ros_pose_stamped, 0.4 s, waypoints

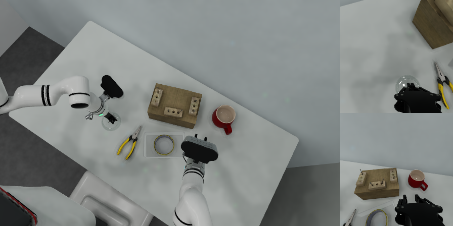R 436 -254 181, 66 12 -74, 18 -98 -1, 29. L 369 111 47, 8 -3 -100, -34 -94 0, 4. Camera 258 -222 986, 25 13 -96, 49 -87 1
right_pose: {position: {x: 0.4360, y: -0.2543, z: 0.1808}, orientation: {x: -0.930, y: -0.082, z: -0.356, w: 0.035}}
right_gripper: {position: 0.0287}
left_pose: {position: {x: 0.3689, y: 0.1111, z: 0.0468}, orientation: {x: 0.984, y: -0.171, z: 0.042, w: 0.006}}
left_gripper: {position: 0.0040}

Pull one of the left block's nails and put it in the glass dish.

right_pose: {position: {x: 0.4360, y: -0.2541, z: 0.1808}, orientation: {x: -0.930, y: -0.082, z: -0.356, w: 0.035}}
right_gripper: {position: 0.0290}
left_pose: {position: {x: 0.3659, y: 0.1103, z: 0.0349}, orientation: {x: 0.985, y: -0.169, z: 0.023, w: 0.004}}
left_gripper: {position: 0.0000}
